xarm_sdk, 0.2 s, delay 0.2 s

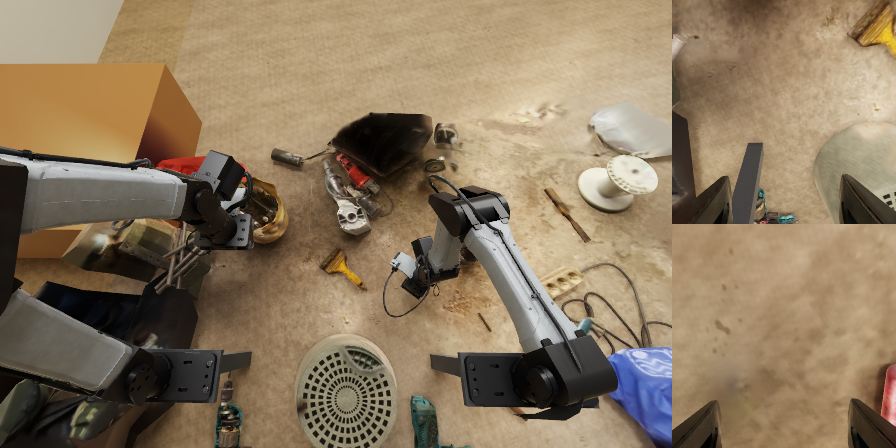R 245 -242 64, 7 7 -99, 81 -59 1, 63. L 255 226 434, 3 0 -100, 0 -100 0, 55. Camera 55 -1 1045, 37 2 -93, 1 -100 -1
right.set_servo_cartesian([244.7, -241.5, 64.3, 179.2, -5.7, 54.0])
right.set_gripper_position(548)
left.set_servo_cartesian([254.7, 225.5, 434.1, -180.0, -1.8, -0.3])
left.set_gripper_position(474)

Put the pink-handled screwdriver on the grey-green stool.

right.set_servo_cartesian([265.4, -299.9, 80.6, 181.0, -0.4, 59.0])
right.set_gripper_position(553)
left.set_servo_cartesian([254.6, 225.6, 434.0, -179.9, -1.8, -0.3])
left.set_gripper_position(480)
